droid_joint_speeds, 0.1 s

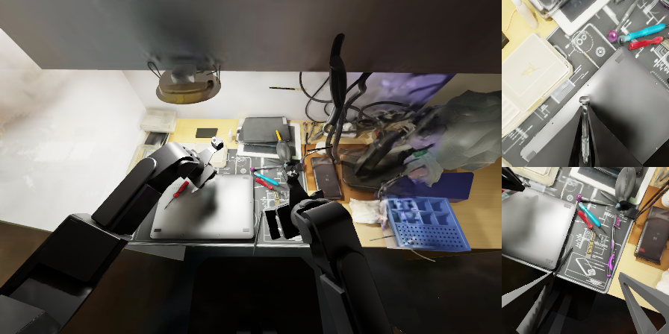R joints 16 -1 22 -126 7 1 86, 360 -71 130, 40 15 -90, 33 -94 -1, 99. L joints 13 -26 -28 95 32 -19 -73, 494 152 63, 23 -28 -93, -73 -69 3, 8. Torso joints 40. Base. Camera 219 26 594, 50 0 -87, 0 -100 1

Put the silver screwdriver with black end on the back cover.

[0.00, 0.00, 0.00, 0.00, 0.00, 0.00, 0.00, 0.01, -0.32, -0.12, 0.22, 0.24, -0.04, 0.34, 0.04, 1.00, 0.000, 0.000, 0.000, 0.00]
